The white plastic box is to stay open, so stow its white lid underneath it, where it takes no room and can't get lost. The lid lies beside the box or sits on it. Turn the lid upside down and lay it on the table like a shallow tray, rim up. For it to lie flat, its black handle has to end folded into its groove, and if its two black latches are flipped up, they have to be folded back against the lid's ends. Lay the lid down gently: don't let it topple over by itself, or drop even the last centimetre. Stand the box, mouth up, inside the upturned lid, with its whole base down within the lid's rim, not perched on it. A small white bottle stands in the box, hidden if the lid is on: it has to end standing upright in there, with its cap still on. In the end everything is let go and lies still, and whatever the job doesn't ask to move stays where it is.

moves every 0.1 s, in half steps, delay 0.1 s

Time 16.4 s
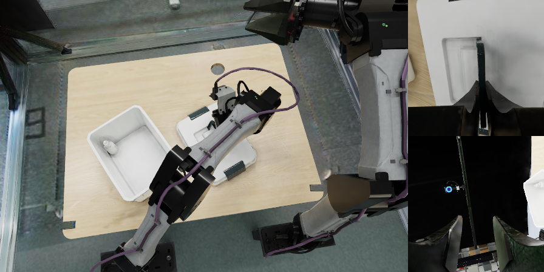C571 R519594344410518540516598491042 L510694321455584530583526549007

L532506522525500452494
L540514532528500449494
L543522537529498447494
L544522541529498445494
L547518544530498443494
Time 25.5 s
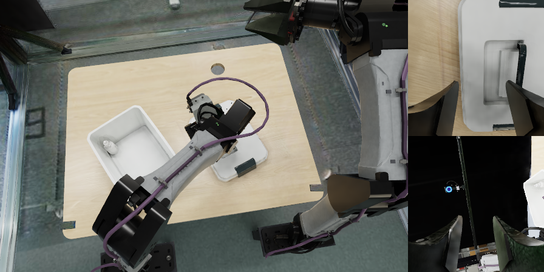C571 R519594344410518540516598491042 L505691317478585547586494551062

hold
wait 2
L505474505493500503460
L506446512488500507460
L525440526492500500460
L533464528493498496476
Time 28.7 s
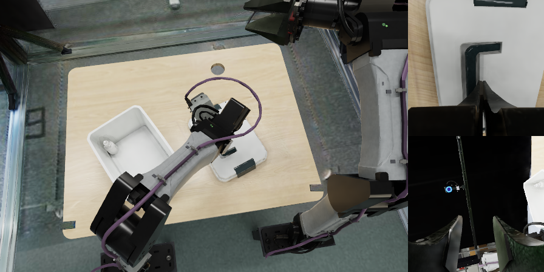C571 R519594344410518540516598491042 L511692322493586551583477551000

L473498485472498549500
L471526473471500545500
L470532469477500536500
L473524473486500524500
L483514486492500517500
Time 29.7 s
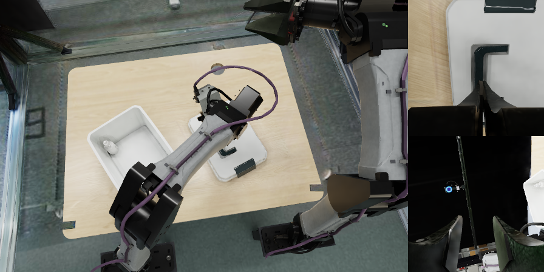C571 R519594344410518540516598491042 L508689321475588541585500552000

L500500500
hold
hold
L500514498
L499530496500502498500
L499540496
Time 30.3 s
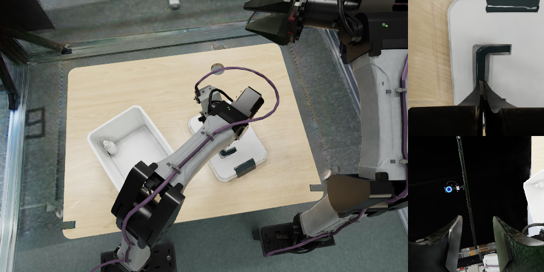C571 R519594344410518540516598491042 L508690321473587541585502552000

L497548493
L502542500
L503540503
L503542503
L504544501
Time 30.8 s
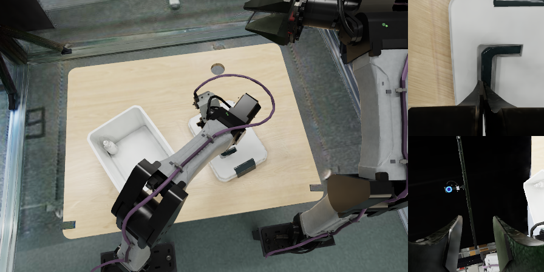C571 R519594344410518540516598491042 L507696319473588540585502552000

L502538500
L502528500
L500496500
L497474495503502497500
L488466489506502493520
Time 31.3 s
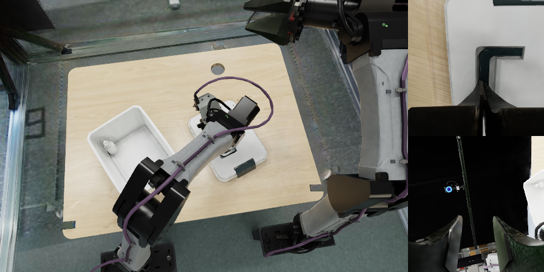C571 R519594344410518540516598491042 L507698320473587541585502552000

L484458488510502492520
L477454482513502489540
L478454487515502487540
L485466494513502489534
L495476503510502490514
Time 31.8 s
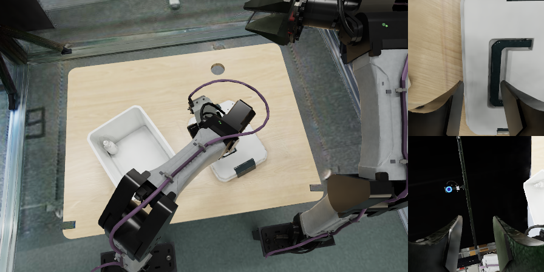C571 R519594344410518540516598491042 L503694316475587543586499551054

L500486508508500492500
L499490506506500493500
L499490506506500493500
L499490506506500493500
L499488506506500493500
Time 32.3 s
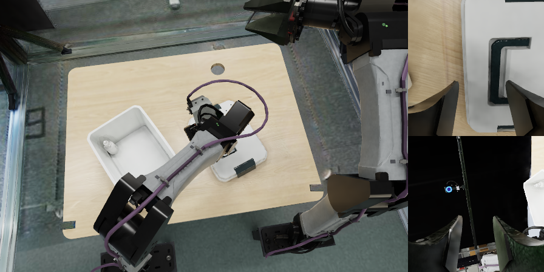C571 R519594344410518540516598491042 L503693316476586545586497551062

L501486506505500495500
L503490505
hold
L500504498
L500504498
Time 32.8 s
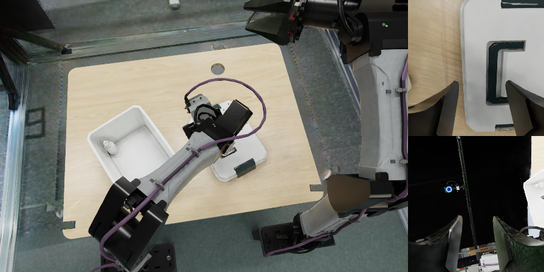C571 R519594344410518540516598491042 L503691317478585547586494551062

L500504498
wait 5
L499508498498500501505
L499514498496500501505
L497520497495500503500
L497520497495500503500
L497526495493500504500
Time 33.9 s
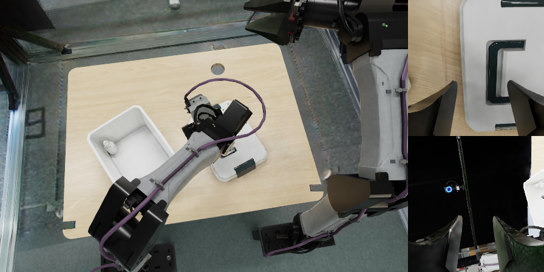C571 R519594344410518540516598491042 L503691316479586547586494551066

L497530495492500506500
L497536495490500506500
L495536495490500506500
L495536495490500506500
L495536495492500506500
L496538493490500508500
L496536493492500508500
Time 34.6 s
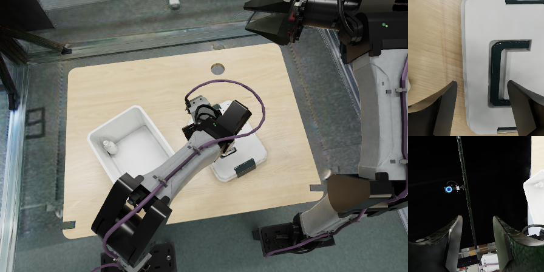C571 R519594344410518540516598491042 L503694316478587545586496551066

L496538493490500508500
L496536493492500508500
L496538493490500508500
L496534493492500508500
L496534493492500508500
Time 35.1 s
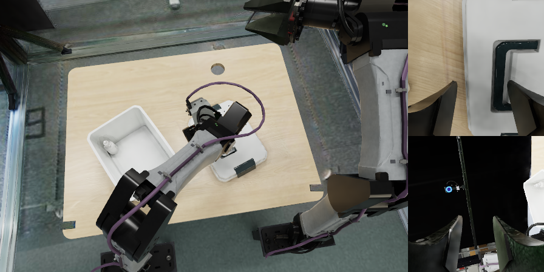C571 R519594344410518540516598491042 L503697316476587542586499551067

L496534493492500508500
L496538491490500508500
L496534493492500508500
L494540490490500508500
L500500500500500500500
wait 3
L502494500502500499500
L501488502
L503482505505498497500
L503476507507498497500
L503478507507498497500
L503478507507498497500
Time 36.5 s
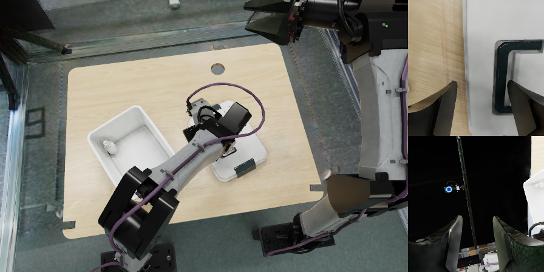C571 R519594344410518540516598491042 L503698315475588542586500551067

L501482504
L501484504
L501486504
L501486504
L501488504
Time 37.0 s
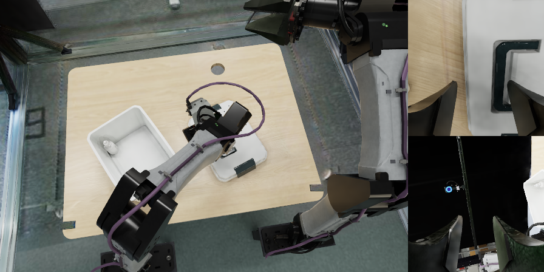C571 R519594344410518540516598491042 L503697316476587542586499551067

L501492504
L499494504
L499496504
L500498502
L500498502
hold
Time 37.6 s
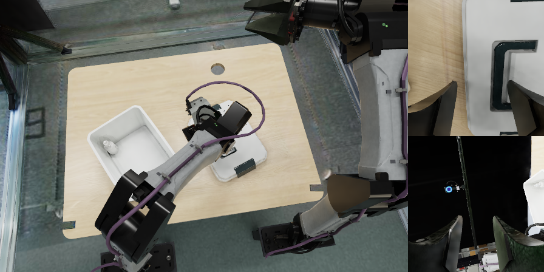C571 R519594344410518540516598491042 L503696316476587543586498551067

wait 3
L500504500498500501500
L500510500
L499516498495500503500
L500516498
L499522498493500504500
L497528495492500506500
L497534495490500506500
L499534496490500506500
L497538495490500508500
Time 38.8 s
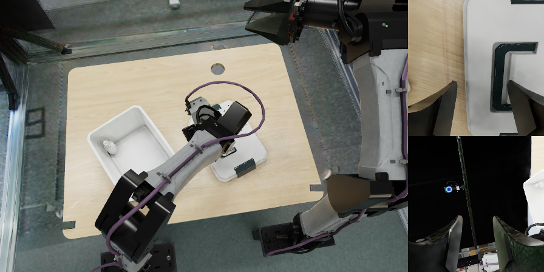C571 R519594344410518540516598491042 L502696316476587544586498552067

L497542493488500507500
L497542493488500507500
L497538495490500506500
L497538495490502506500
L497542493490502508500
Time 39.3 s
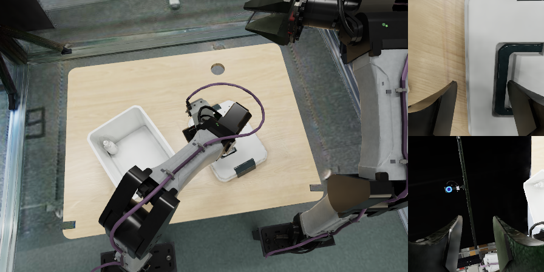C571 R519594344410518540516598491042 L502698316474587542585500552067

L496548491488502509500
L494548490486502509500
L500500500500500500500
L500500500
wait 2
L500496500
L502488500502500499500
L504484501
L504478501503502497500
L502484500
